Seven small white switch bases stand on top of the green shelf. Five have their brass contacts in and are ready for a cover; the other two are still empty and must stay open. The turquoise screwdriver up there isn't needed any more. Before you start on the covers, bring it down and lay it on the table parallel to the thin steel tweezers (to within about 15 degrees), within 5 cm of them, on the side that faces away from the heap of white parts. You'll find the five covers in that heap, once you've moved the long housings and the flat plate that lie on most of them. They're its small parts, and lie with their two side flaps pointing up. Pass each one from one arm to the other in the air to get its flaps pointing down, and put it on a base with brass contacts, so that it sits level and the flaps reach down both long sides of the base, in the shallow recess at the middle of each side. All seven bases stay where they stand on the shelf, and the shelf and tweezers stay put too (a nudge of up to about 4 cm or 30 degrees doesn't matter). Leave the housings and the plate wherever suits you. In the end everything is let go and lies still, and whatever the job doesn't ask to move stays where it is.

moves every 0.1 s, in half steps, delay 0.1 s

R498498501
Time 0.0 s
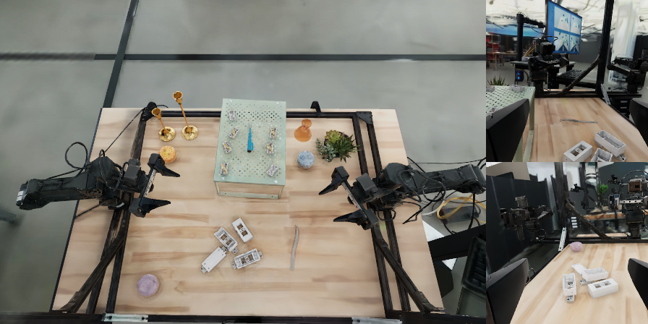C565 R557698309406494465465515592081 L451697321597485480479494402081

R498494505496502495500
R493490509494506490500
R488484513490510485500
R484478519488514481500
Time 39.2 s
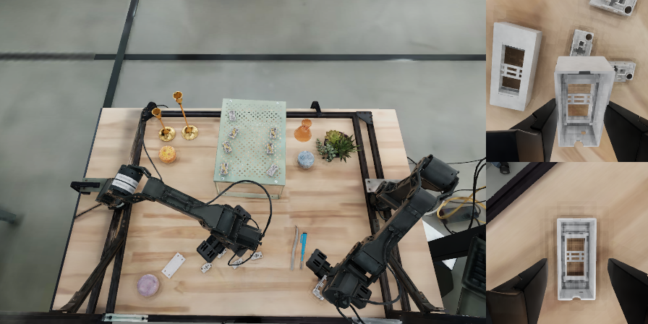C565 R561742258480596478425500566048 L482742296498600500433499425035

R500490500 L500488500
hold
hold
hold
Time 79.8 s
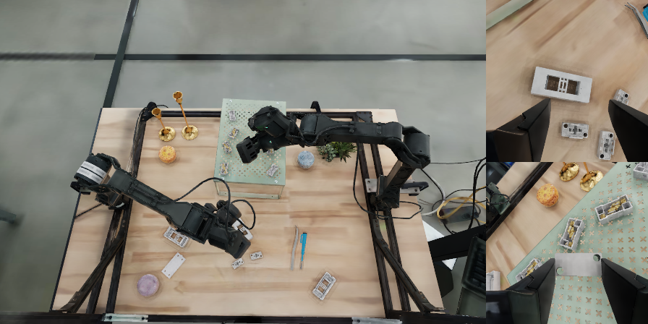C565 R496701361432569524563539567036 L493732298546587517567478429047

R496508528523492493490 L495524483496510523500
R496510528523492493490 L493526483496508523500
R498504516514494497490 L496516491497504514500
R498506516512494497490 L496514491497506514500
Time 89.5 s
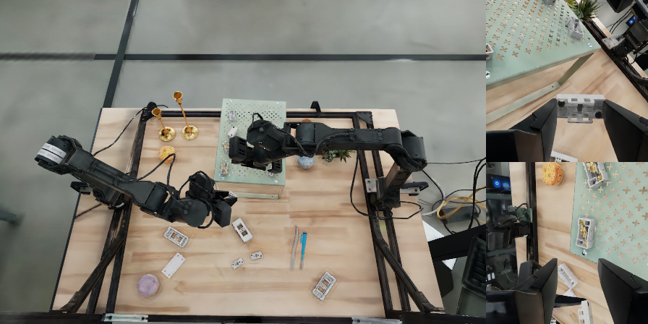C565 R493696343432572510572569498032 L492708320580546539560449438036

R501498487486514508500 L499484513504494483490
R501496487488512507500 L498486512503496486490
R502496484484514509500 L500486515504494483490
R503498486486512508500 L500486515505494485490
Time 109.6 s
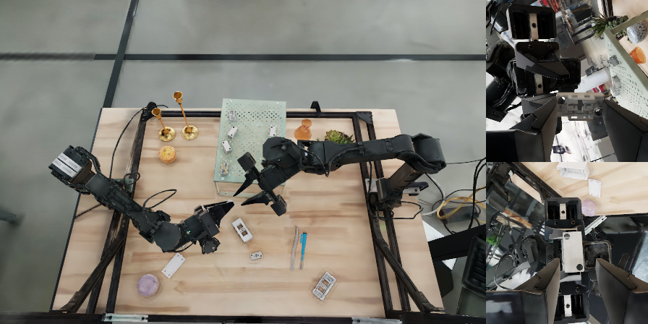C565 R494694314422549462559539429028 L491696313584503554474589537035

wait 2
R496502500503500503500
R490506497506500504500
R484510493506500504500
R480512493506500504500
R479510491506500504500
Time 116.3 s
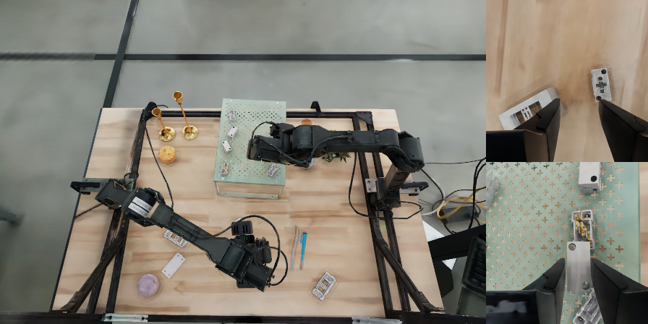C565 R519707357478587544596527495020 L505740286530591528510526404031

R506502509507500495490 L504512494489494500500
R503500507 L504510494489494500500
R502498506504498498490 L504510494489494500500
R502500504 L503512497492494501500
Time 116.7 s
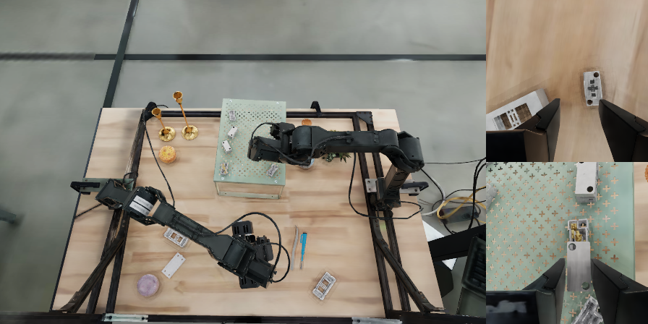C565 R520707358480586548597525496020 L506742285529593522515518403031

L505508496492494501500
R503500501502500499490 L505508496492496501500
L503508497494496500500
L503508497494496500500
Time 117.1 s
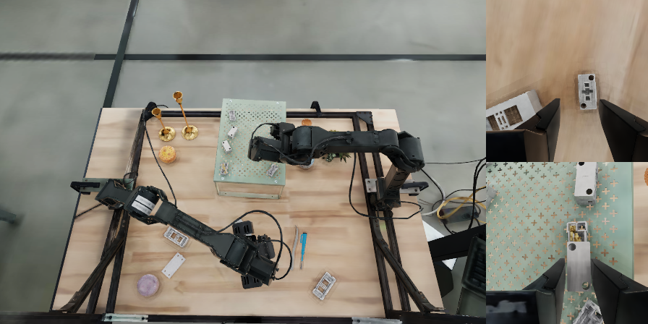C565 R520707359480585549597524497020 L507744284528594518518513403031

L502508495492496501500
L503510497492496501500
L502508495492496501500
L501510497492494501500
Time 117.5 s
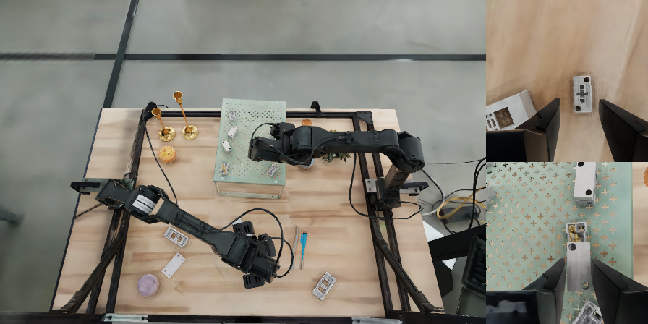C565 R521707359480585549597524497020 L507745283528595513521508403031

L503506497493494499500
L503508497494496500500
L504502498
hold
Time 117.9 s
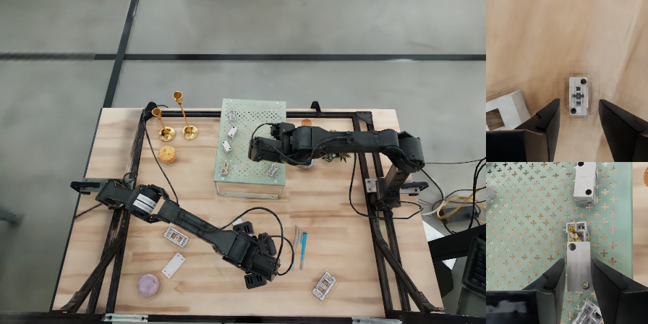C565 R521707359480585549597524497020 L508746282527596510524503403031

hold
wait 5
R500500506 L500506500
R500502511 L498512501
R501504513 L499516498
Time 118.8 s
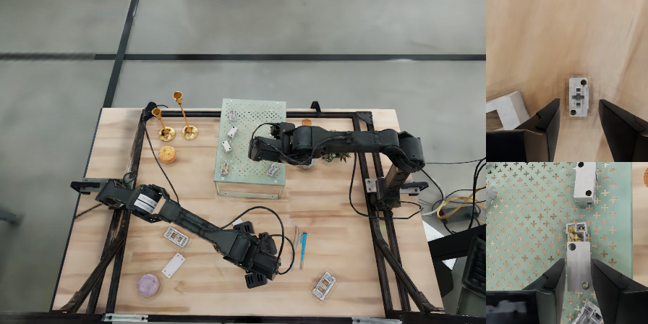C565 R521707359480585549597524497020 L508747282527596509525503403031

R498504512501500497490 L502516499
R501504513 L502518499
R499502509 L502512499
R499504509 L500512500
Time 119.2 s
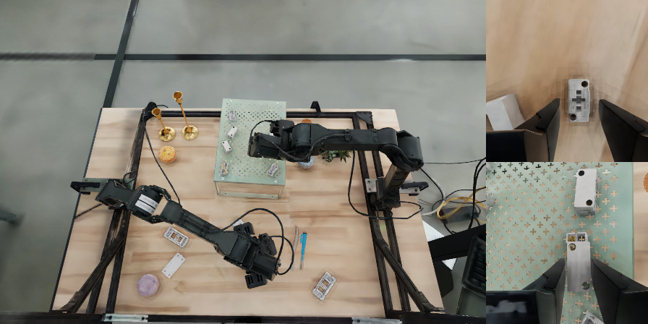C565 R520708362481585549597524497020 L508750282527596509525503403031

R499504509 L501510502499498498500
R499504509 L501512502
R500504506 L500510500
R499506507 L501504497
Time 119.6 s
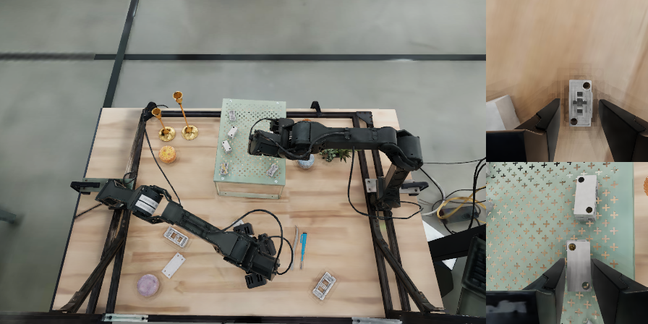C565 R520708364481585550597524497020 L508753282528596509525502403031

R499508507 L502506499
R500508504 L500504500
R501508502
R500508500 L500500500500500500469
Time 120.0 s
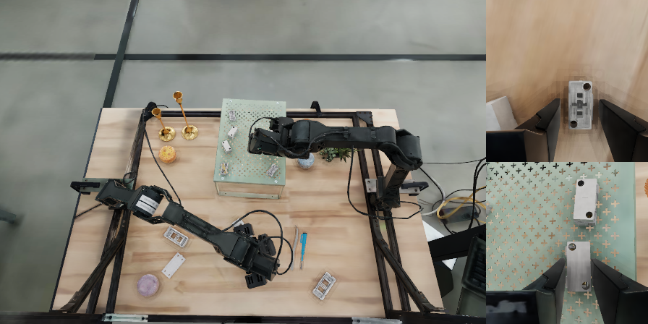C565 R520709365481585550597524497020 L508754282528596509525502403031

R500506500 L500498500500500500469
R497502499 L502498499500500500480
R495504498 L500502500500500500481
R495504498500500496490 L500500500500500500481
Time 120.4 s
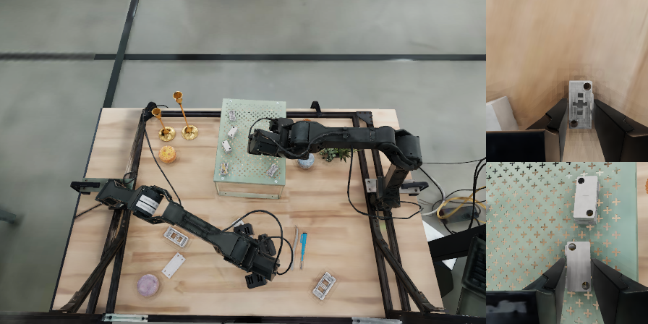C565 R520710365481585550597524497020 L508754282528596509525502403020

R496504500501500491490
R496502502500500483490
R497506499498500475490
R498506501499500470490
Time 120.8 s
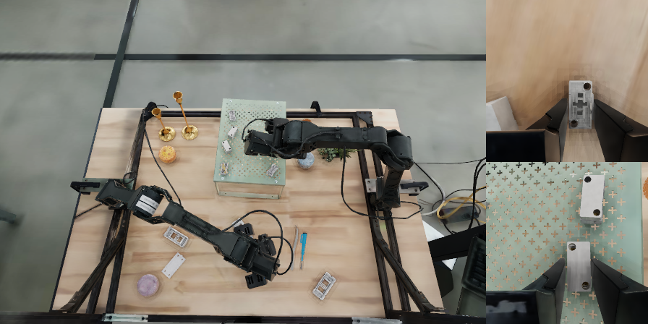C565 R519710365488586550599516497020 L508753282528596509525502403020

R497506499499500472490
R498504501500500483490
R501504502500500489490
R500504500
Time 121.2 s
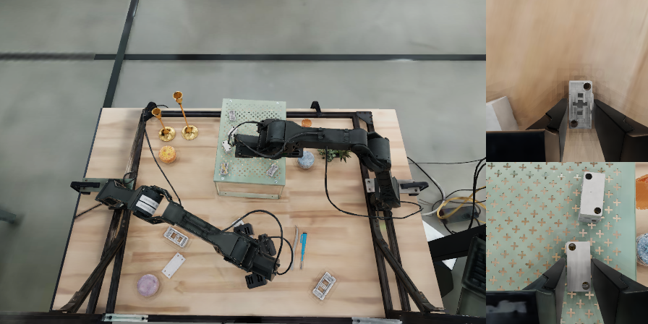C565 R519712364501587549600500498020 L508753282528596509525502403020

hold
hold
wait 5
R502500499500500500514 L500494500
R500500500501500502508 L500488500
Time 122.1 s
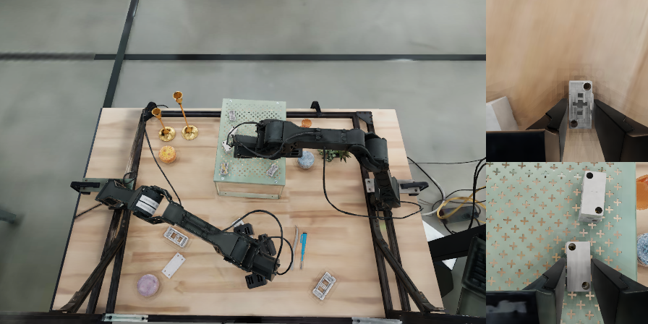C565 R519712365503587549600498498020 L508753282528596509525502403020

R500502500500500500507 L500480500
L500474500
R501488513 L500462500502500495490
R501478528 L501454502504498490490
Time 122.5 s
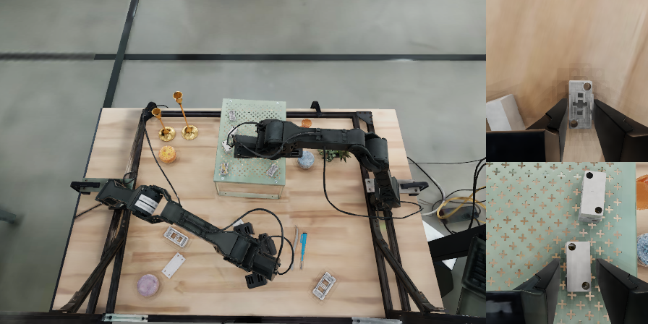C565 R519712365503587549600498497028 L508749282528596510525502403020

R499468541 L501442502507496484490
R502466547 L501434502508496482490
R496460502499498507500 L499430518509496479490
R493458457496498512500 L494434537511496478490
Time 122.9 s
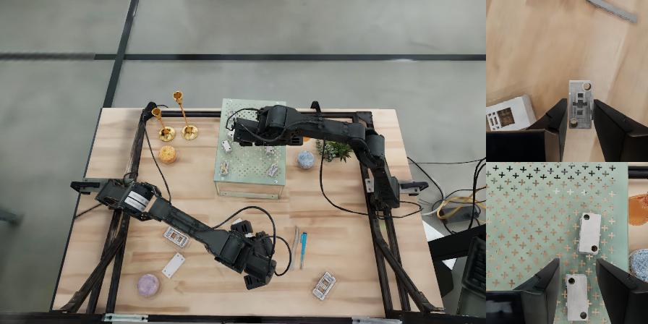C565 R519706372502587549600499498028 L509738283538591515527504404020

R490458433496496521520 L493438546511496478490
R490458437494494528520 L494440543509496479490
R491464441492494529513 L493442542509496479490
R492464443492494529500 L492446540510496481490
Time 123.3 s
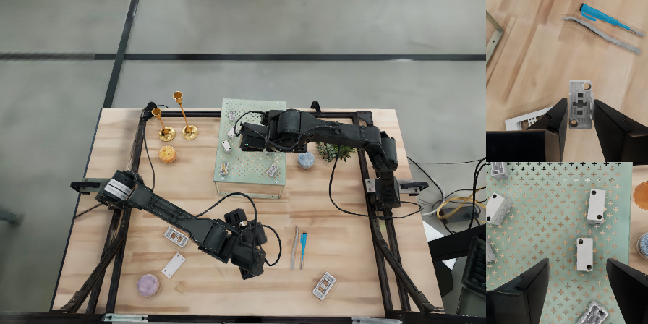C565 R517697360487588546599514501047 L508725291551583522531506405020

R492466447492494529500 L494448537511496480490
R492466449492494529500 L495450536509496479490
R493480462492494529500 L496462528511496478490
R494492470492494529500 L498470520509496479490
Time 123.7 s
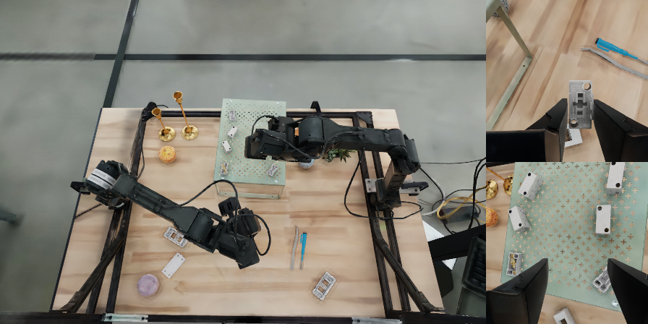C565 R515691350468586540594533504047 L507715298562573528534508406020

R496502474492494529500 L498476516511496478490
R496500474494494528500 L496478517511496478490
R495500472494494528500 L498476516509496479490
R495498472492494529500 L498474516509496479490
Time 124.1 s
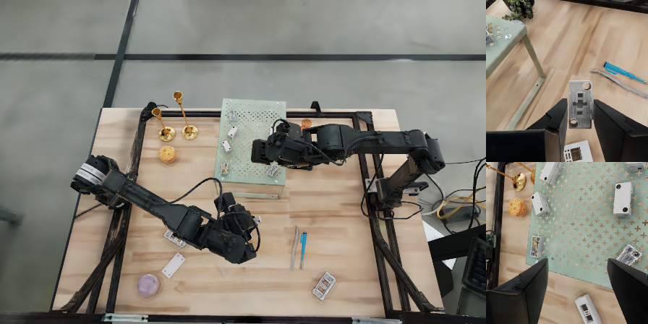C565 R514690345450579535585552506047 L507710301571561535538509408020

R496498474492494529500 L498476516511496478490
R496498474492494529500 L496478517511496478490
R496498474492494529500 L496476517509496479490
R496498474493492531500 L497476519509496479490
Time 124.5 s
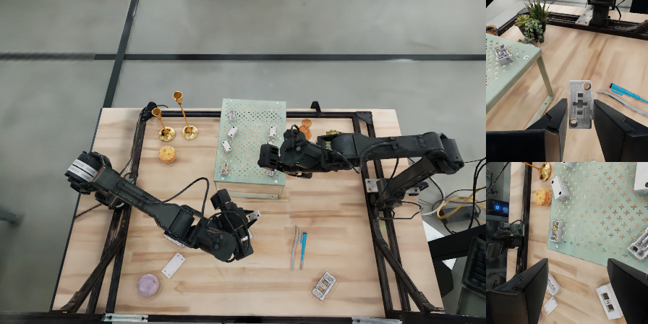C565 R513690339433569529573568506047 L507705304578548540541509409020

R496498474495492530500 L499474518509496479490
R496500474494494528500 L496476517511496478490
R495498472492494529500 L496476517511496478490
R495498472492494529500 L498476516511496478490
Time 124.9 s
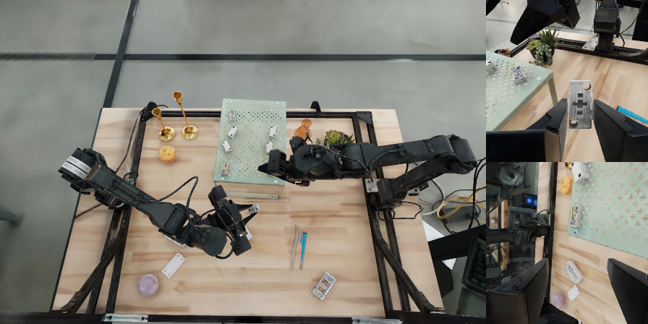C565 R513689334419555522557582506047 L507700308583533545544509411020

R496498474492494529500 L496476517509496479490
R498498475492494529500 L495476515509496479490
R498498475492492529500 L496476517509496479490
R497498476493494526500 L498478516510496481490
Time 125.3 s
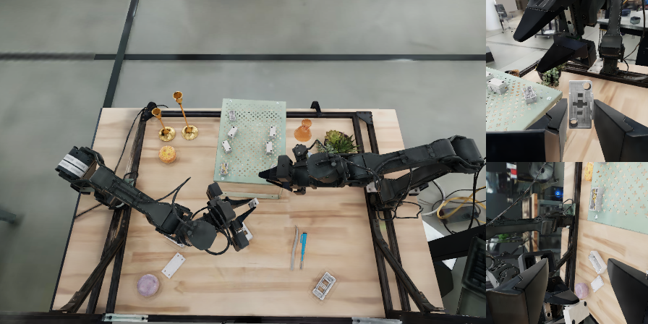C565 R512689329409538516539592503047 L506696311586517548548508412020

R497498482496496517500 L497484510506498487490
R498498486495496515500 L497486510504498488490
R499496487494496517500 L497488510506498487490
R500500483495496519500 L496486512508496488490
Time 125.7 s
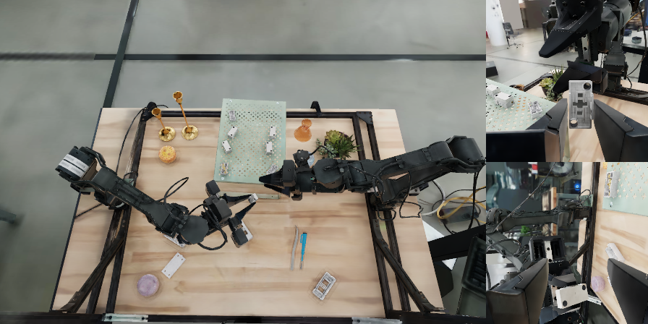C565 R511689326404526512527596501047 L506692313586506550550506413020

R499500487498498512500 L497490508506498493490
R498492486497496514500 L497488510504498490490
R499486481495494524500 L496482512506496483490
R497484477492494529500 L497480514511496478490
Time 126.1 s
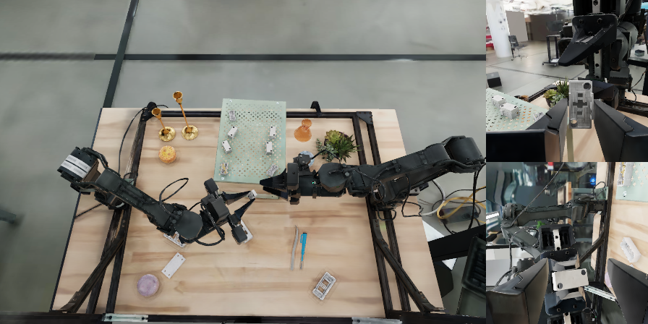C565 R511687323402515509515599499047 L506689315586497552552506415020

R499486481492494529500 L496482512511496478490
R498486484495494524500 L496484512508496482490
R498490486495496519500 L497486510506496487490
R499492492497498510500 L498492505504498494490
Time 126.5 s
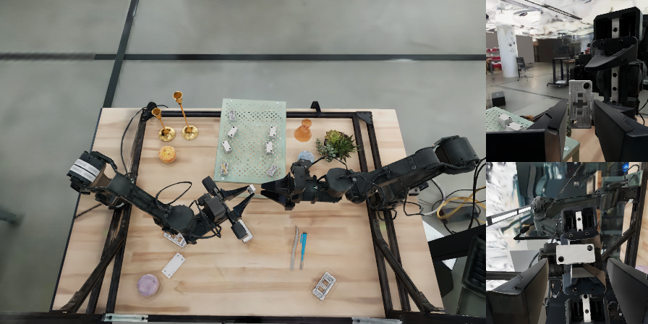C565 R510684319400497505496600495047 L505686317583483553555504416020

R501498497
hold
hold
hold
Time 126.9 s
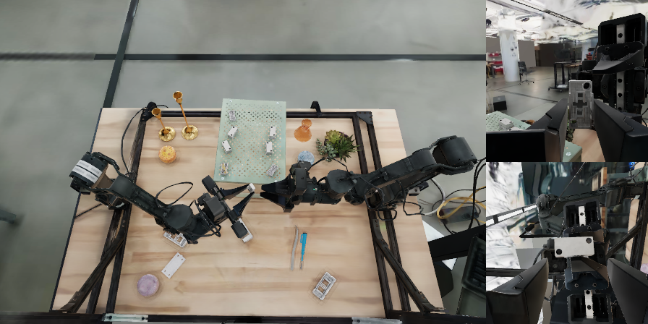C565 R510684318400495504494600494047 L505685318582481554555504417020

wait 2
R494498502501500502500
R489500505502500504500
R481496506502500506500
R476498505505500507500
R476498505
